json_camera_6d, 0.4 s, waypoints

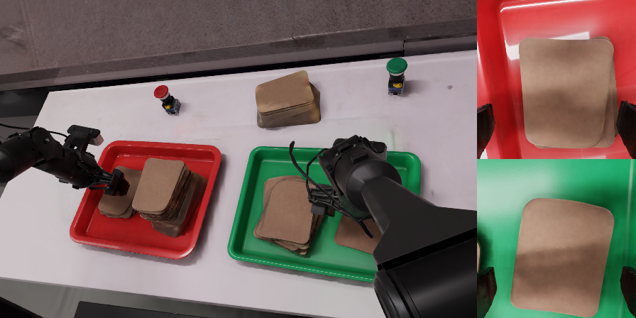R 215 91 686, 35 38 86, 91 9 -41, 99. L -293 54 883, 31 34 89, 91 17 -38, 100. Camera 716, -31 -48 -82
{"right": {"position": [0.215, 0.091, 0.686], "rotation": [0.233, -0.920, 0.314, 0.909, 0.092, -0.407], "gripper": 0.099}, "left": {"position": [-0.293, 0.054, 0.883], "rotation": [0.279, -0.925, 0.257, 0.909, 0.168, -0.382], "gripper": 0.100}}

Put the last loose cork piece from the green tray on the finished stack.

{"right": {"position": [0.217, 0.093, 0.688], "rotation": [0.238, -0.918, 0.318, 0.907, 0.093, -0.410], "gripper": 0.100}, "left": {"position": [-0.293, 0.052, 0.882], "rotation": [0.307, -0.899, 0.312, 0.886, 0.151, -0.438], "gripper": 0.100}}
